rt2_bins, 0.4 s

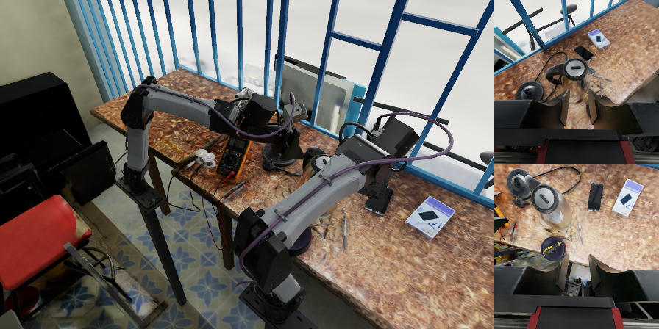R 280 -339 289, 66 19 -73, 26 -96 -1, 43. L 323 -129 264, 75 -56 -36, -60 -80 0, 38. Camera -278 -458 853, 54 48 -70, 67 -75 0

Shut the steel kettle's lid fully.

0 128 128 128 128 128 128 127 128 128 128 128 128 128 139
